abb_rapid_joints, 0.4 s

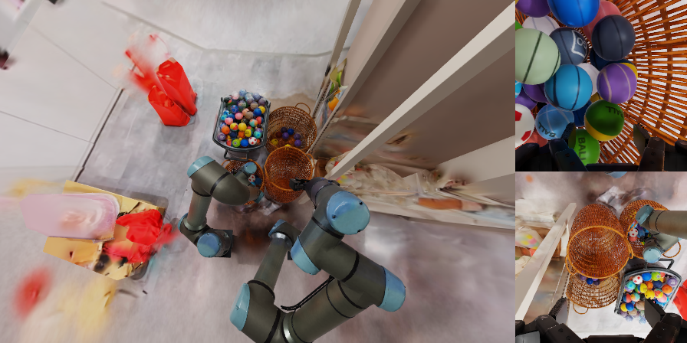R joints 59 -134 88 -69 -76 -26, 255 -170 917, 48 1 -88, 0 100 1, 88. L joints 53 -54 128 -158 -68 -31, 486 178 229, 15 37 -92, 9 92 39, 68. Camera 68 -2 1553, 32 2 -95, 4 -100 -1
T_ROB_R: MoveAbsJ [59.4,-134.0,87.6,-69.3,-75.8,-26.4], vmax, fine, tool0;
T_ROB_R: g_MoveTo 87.6;
T_ROB_L: MoveAbsJ [52.8,-53.9,127.7,-158.3,-67.6,-30.6], vmax, fine, tool0;
T_ROB_L: g_MoveTo 67.8;

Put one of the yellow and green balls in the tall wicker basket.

T_ROB_L: MoveAbsJ [54.2,-49.6,127.4,-162.7,-67.6,-29.6], vmax, fine, tool0;
T_ROB_L: g_MoveTo 67.5;
